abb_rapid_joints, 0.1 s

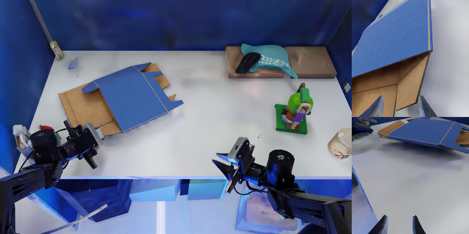R joints 6 92 28 45 -48 -15, 356 -142 105, 56 79 -25, 81 -58 -1, 21. L joints 4 108 53 28 42 58, 474 223 83, 69 -63 -35, -70 -46 -55, 32. Camera -6 3 854, 57 -3 -82, -6 -100 0
T_ROB_R: MoveAbsJ [5.7,92.0,28.1,44.9,-47.9,-15.2], vmax, fine, tool0;
T_ROB_R: g_MoveTo 21.3;
T_ROB_L: MoveAbsJ [3.7,108.5,52.9,27.6,42.2,58.0], vmax, fine, tool0;
T_ROB_L: g_MoveTo 32.2;

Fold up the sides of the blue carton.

T_ROB_R: MoveAbsJ [5.7,92.0,28.3,45.1,-48.5,-15.3], vmax, fine, tool0;
T_ROB_R: g_MoveTo 21.1;
T_ROB_L: MoveAbsJ [2.9,109.6,52.9,25.8,40.7,57.8], vmax, fine, tool0;
T_ROB_L: g_MoveTo 33.2;
